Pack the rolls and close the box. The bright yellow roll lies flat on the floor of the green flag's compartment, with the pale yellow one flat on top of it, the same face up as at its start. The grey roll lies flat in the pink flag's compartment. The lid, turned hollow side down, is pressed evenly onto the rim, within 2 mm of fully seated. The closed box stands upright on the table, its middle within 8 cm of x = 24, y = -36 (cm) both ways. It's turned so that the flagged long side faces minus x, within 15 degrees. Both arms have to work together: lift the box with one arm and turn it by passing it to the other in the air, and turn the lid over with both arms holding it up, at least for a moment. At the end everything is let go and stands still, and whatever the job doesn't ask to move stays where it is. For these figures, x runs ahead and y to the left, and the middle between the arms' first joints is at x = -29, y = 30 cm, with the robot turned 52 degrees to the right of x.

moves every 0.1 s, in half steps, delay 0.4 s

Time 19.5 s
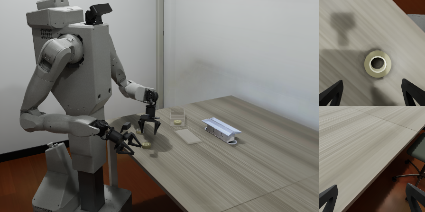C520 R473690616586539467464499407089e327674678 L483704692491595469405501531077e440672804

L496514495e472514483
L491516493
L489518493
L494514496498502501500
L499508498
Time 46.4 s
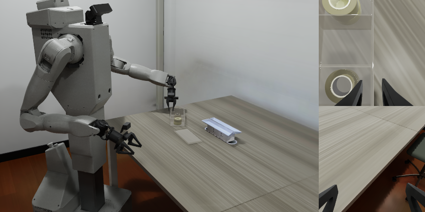C520 R473690616586539467464499407089e327674678 L521713808496586448400499506024e418643850

L502502499502500499478
L502500499500500500492
hold
hold
hold
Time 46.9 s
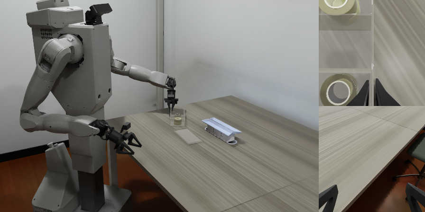C520 R473690616586539467464499407089e327674677 L521716807497586449400500506006e418644849

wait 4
R505498507498494501500 L500492500
R510498516497488503500 L500486500
R516496526495478504500 L497472503501500497498
R519496529495472504500 L501458502
R523494532494466507492 L502448499
R526496535492464507492 L500446496
R529494538489462506491 L505444490499504496498
R528494536489462506500 L505450485498504494498
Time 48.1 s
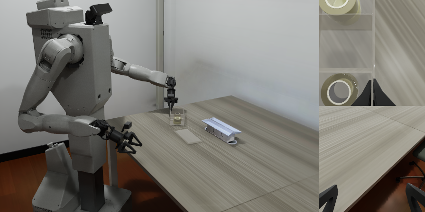C520 R476690621589541478477497403089e326674670 L520713807497586449400500506002e418643850

R527496539490462508493 L503462473499508496498
R527494539490462508495 L503472463497512499498
R529492538490460508493 L508480452498516501498
R528492535489462506500 L512482445499518498498
R529492532489462506494 L514482435499520496498
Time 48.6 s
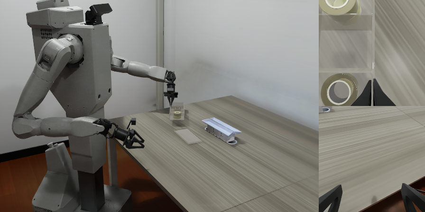C520 R481689631589545502506492401077e327674652 L520703806497586449400502508003e417640852

R530492536489462506500 L517482432498524494498
R530492536489462506493 L519482429498526494498e557486498
R533490531489462506495 L517480430499524496498e561484497
R533490531489462506493 L520476433499524496498
R532488529489464504500 L524476432498524494498
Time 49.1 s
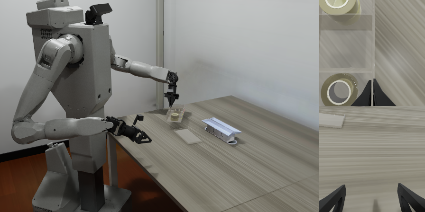C520 R488689645579552532544487411066e337672628 L519703791488586450403500524003e425639851

R532488529489464504493 L522480428496524495498
R533488532491462505500 L521484428496524495498
R534488530491464505493 L520484427496524495498e559504474
R529486515494478500500 L516484451496514495498e543488490
R528486519492476501500 L518480455497514497498
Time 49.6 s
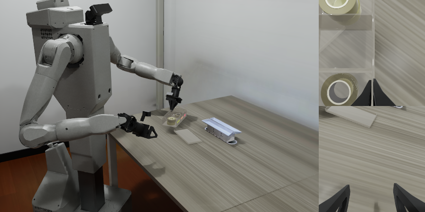C520 R493688655561560552571486431055e353669612 L520703775477586455410499544003e437639848

R525492533493468505500 L521480447499518496498
R529494543492464507500 L517484424499522496498
R532482518494478500500 L512484434492514496498e539500479
R525482504497490497500 L510486469495506498498e529480502
R517494517496480501492 L515484477499510496498
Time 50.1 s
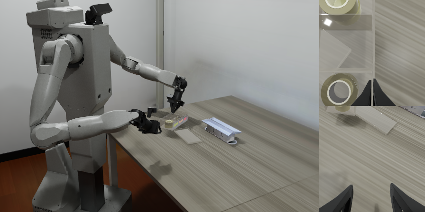C520 R497687662546564561586487450048e367667605 L522702765471586459417499556003e446641843

R518502536494468507492 L519484459500518496498
R533492539491462505491 L515482420495522498498
R546474538492462501500 L507484404493524498498e557510447
R544476537492462503494 L509488414495524498498e561498452
R538484539493464505500 L519482425497524497498e563492451
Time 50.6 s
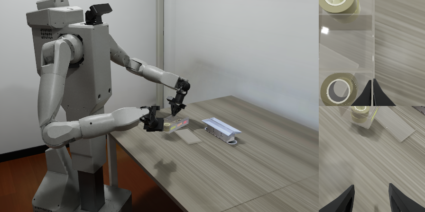C520 R500687669528569567595489471043e382664603 L522703755466587463425499566003e454642837

R535486543493464505493 L527476424497524497498
R536486544493462505495 L524476414494524496498
R537484544492462503493 L513482408493526498498e559496436
R537484542494464502500e599450515 L506488417496524501498e561484446
R526486529496478501500e569452496 L510486447498516501498e552474468
